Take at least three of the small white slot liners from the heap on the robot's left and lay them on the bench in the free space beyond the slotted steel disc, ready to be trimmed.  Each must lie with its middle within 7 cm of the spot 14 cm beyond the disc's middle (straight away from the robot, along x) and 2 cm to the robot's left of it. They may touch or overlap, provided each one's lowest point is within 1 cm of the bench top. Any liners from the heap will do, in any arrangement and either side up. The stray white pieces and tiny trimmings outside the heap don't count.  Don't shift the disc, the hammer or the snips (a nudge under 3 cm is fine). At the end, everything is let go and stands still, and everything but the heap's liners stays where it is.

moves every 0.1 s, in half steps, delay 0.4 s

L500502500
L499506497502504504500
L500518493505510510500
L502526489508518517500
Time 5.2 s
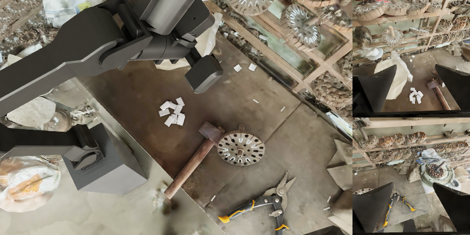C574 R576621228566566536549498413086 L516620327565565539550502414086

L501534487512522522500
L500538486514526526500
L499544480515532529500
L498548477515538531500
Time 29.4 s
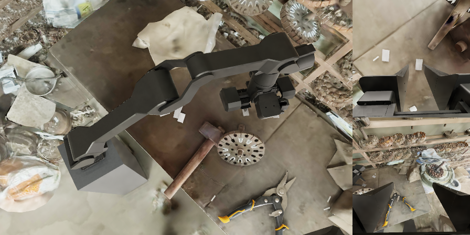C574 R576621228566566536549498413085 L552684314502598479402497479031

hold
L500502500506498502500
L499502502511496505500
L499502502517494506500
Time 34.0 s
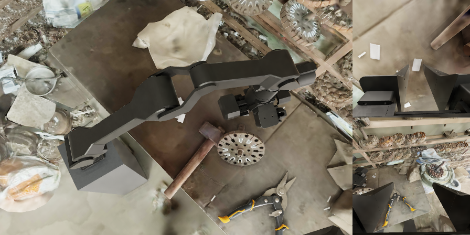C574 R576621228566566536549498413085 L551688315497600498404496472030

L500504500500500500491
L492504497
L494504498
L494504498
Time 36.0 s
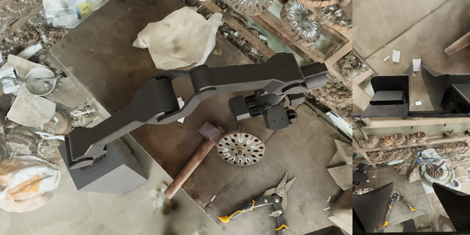C574 R576621228566566536549498413085 L560685314511599502404511475014

L509498497500502496500
L510496499502502494500
L508498498
L509498497502500497500
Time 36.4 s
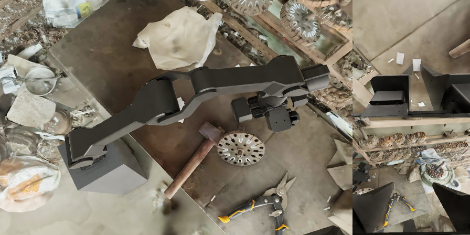C574 R576621228566566536549498413085 L562685314514599503404514476014

L511496498502502494500
L508498498
L508498498500502496500
L508496498
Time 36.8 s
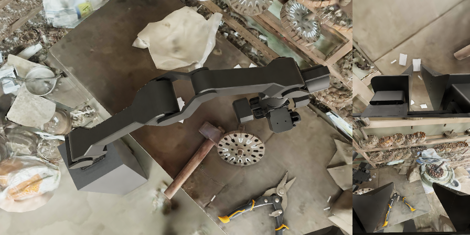C574 R576621228566566536549498413085 L564685313516599504404517477014

L506500499
L506500499502500497500
L506502499
L503502499
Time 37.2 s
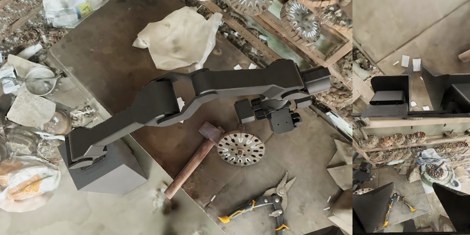C574 R576621228566566536549498413085 L566686313519598504405520477014

L503496499
L500496500
L501494498
hold
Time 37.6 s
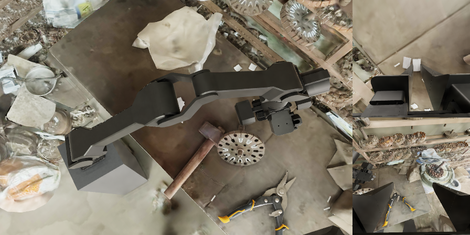C574 R576621228566566536549498413085 L567687313520598505405521478014

L500494500
hold
hold
hold
hold
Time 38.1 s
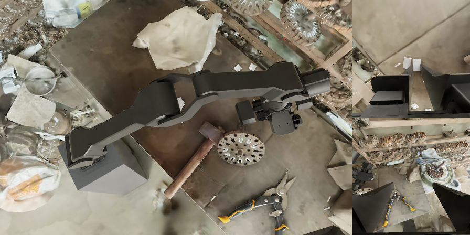C574 R576621228566566536549498413085 L567687313520598505405521478014

L499498502498500499517
L498496499498500499517
L496484500500500500510
L494474498
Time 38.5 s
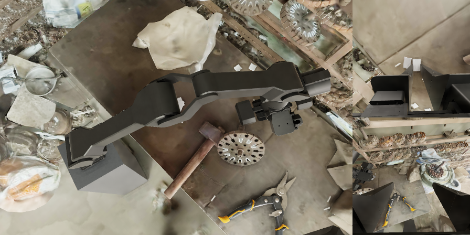C574 R576621228566566536549498413085 L567687313521598505405521478014

L492470497
L494470498
L494470498
L492470497
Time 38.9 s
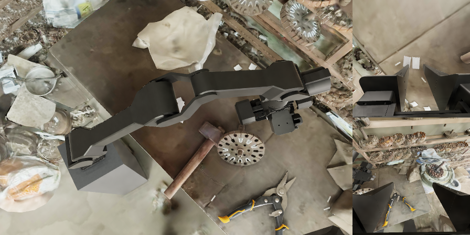C574 R576621228566566536549498413085 L566684313520598505405521478031

L494470498
L494472498
L497482498
L500494500
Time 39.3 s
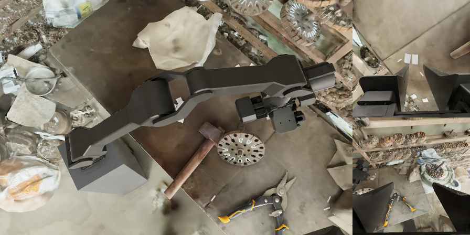C574 R576621228566566536549498413085 L565678312521598505405521478031

hold
hold
L496500500
L483496501501506503500
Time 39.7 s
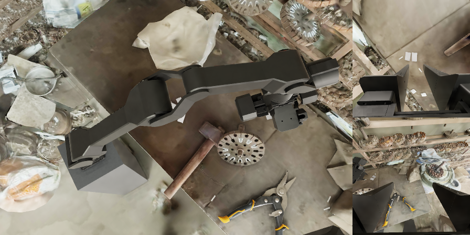C574 R576621228566566536549498413085 L564674312521598505405521478031

L463496505503512507500
L445496507503516509500
L430498505502520511500
L417498503502522511500
L405500500501526513500
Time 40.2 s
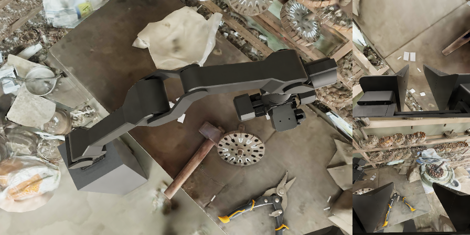C574 R576621228566566536549498413085 L561674312519598504404519482031

L394502498501528513500
L387508494500528514500
L388510490500528514500
L390514486499528513500
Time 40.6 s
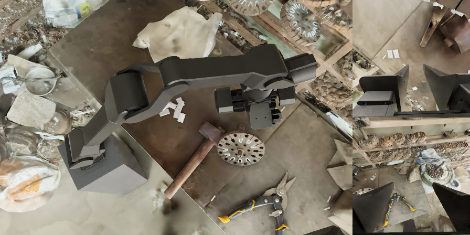C574 R576621228566566536549498413085 L544673313512599503401512496031

L397518483498526511500
L407518483498522511500
L423516483497520508500
L441512488498514506500
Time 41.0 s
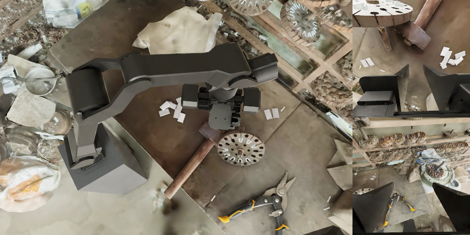C574 R576621228566566536549498413085 L522674311503600501401502516031

L464508493498508503500
L487502499
hold
hold
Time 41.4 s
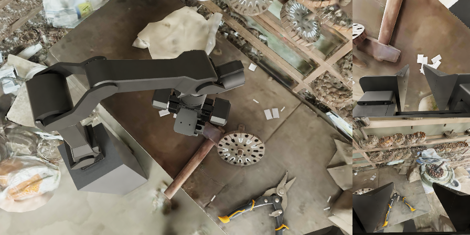C574 R576621228566566536549498413085 L506676308497600499405497530031

hold
hold
L499510494501502498495
L495520490500504500495
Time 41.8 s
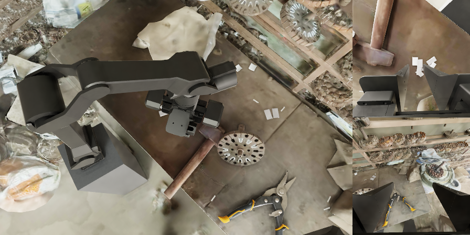C574 R576621228566566536549498413085 L504676308496600498405497530031

L495516492
L496514495
L497518493
L497518493500502500500
L498516496
L498516496
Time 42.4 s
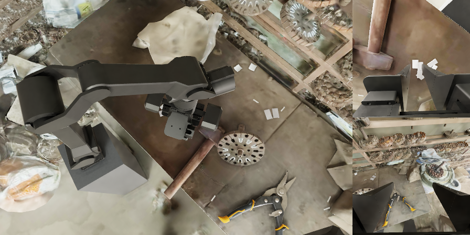C574 R576621228566566536549498413085 L503679306496600499405497532025

L498516496500502500500
L498512499
L498512499
L498512499
